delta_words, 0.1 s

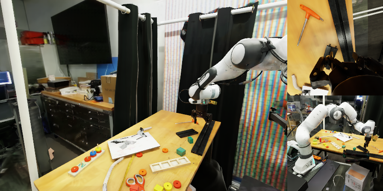R 399 463 932, 1 100 0, 63 0 -77, 78. Camera 539, -1 24 97, 100 3 0

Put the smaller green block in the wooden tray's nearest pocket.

R left 31 up 5 near 44 cw 10 open 1
